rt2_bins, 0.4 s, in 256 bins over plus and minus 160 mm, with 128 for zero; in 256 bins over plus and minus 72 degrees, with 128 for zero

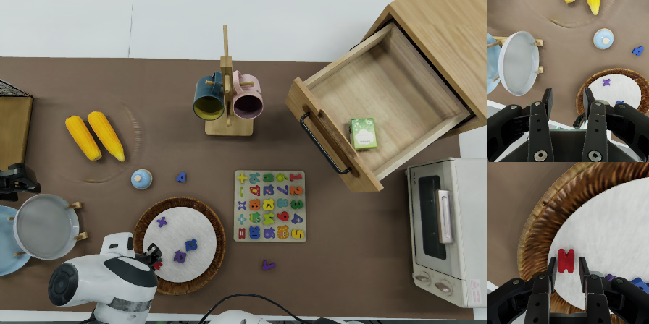R 294 248 38, -13 -15 -98, 81 -59 -1, 31. L 497 408 352, -10 0 -99, 35 -94 -4, 40. Camera 481 -15 859, 15 0 -99, 1 -100 0

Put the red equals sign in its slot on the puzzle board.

0 128 128 128 128 128 128 167 128 128 128 128 128 128 138
